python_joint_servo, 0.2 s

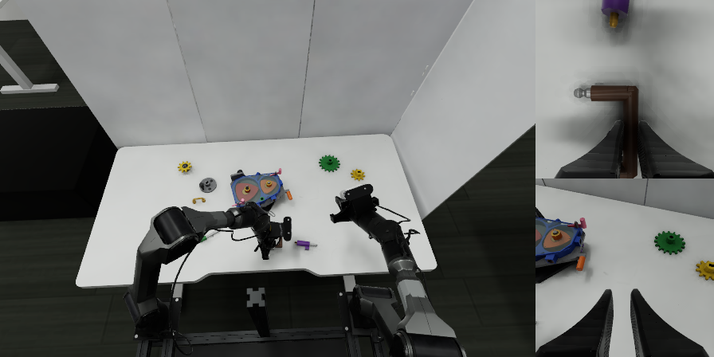R joints -5 53 -25 58 25 -74, 272 -255 209, 79 30 -54, 36 -93 0, 13. L joints -55 119 -71 -8 38 43, 210 -39 14, -2 -18 -98, -100 5 1, 11. Camera -154 -43 970, 56 1 -83, -2 -100 -2
right.servo_j([-0.081, 0.930, -0.441, 1.021, 0.434, -1.286])
right.gripper.move(0.013)
left.servo_j([-0.966, 2.069, -1.241, -0.131, 0.667, 0.752])
left.gripper.move(0.011)

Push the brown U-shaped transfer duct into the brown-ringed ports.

left.servo_j([-0.939, 2.042, -1.322, -0.110, 0.770, 0.683])
left.gripper.move(0.000)
